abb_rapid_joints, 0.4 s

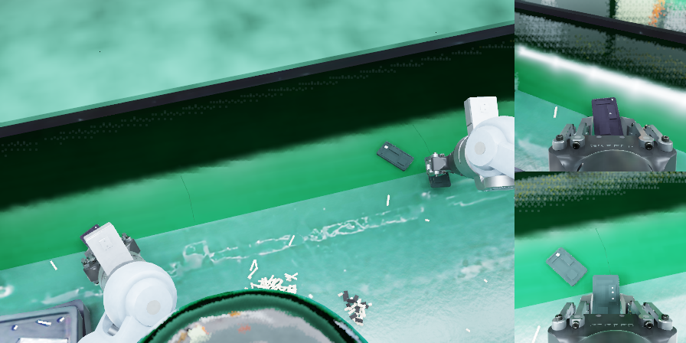R joints 21 19 -79 88 116 -30 28, 536 -463 30, 42 -7 -91, -16 -99 0, 38. L joints 52 -72 2 -110 -65 30 -81, 502 188 41, 65 29 -71, 41 -91 1, 40. Camera 14 3 1021, 51 -10 -85, -20 -98 0
T_ROB_R: MoveAbsJ [21.4,19.3,-79.3,87.5,115.6,-29.8,27.7], vmax, fine, tool0;
T_ROB_R: g_MoveTo 38.4;
T_ROB_L: MoveAbsJ [52.1,-72.3,2.4,-110.5,-65.5,29.7,-81.0], vmax, fine, tool0;
T_ROB_L: g_MoveTo 40.1;

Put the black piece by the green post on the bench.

T_ROB_R: MoveAbsJ [21.2,14.8,-80.4,97.7,111.0,-28.5,28.2], vmax, fine, tool0;
T_ROB_R: g_MoveTo 0.6;
T_ROB_L: MoveAbsJ [54.9,-64.6,7.8,-117.1,-67.3,30.7,-75.7], vmax, fine, tool0;
T_ROB_L: g_MoveTo 0.0;
